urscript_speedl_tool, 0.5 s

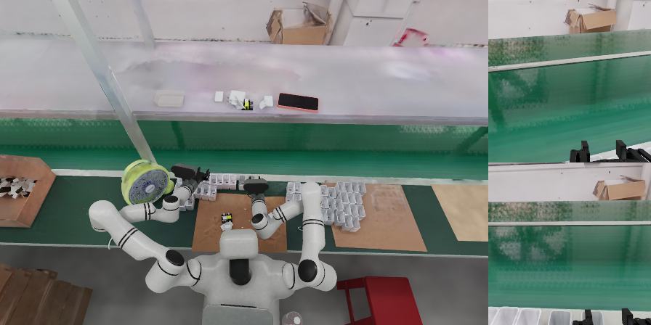R 64 1047 611, -4 49 87, 100 -1 4, 39. L -181 1014 636, 20 55 81, 97 0 -24, 39. Camera 1146, 1 83 56, 100 -1 0

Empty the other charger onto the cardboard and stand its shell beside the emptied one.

speedl(in_tool([0.048, 0.084, 0.005, 0.19, -0.07, -0.11]), a=5) # right
rq_move(97) # right
speedl(in_tool([0.000, 0.000, 0.000, 0.00, 0.00, 0.00]), a=5) # left
rq_move(96) # left
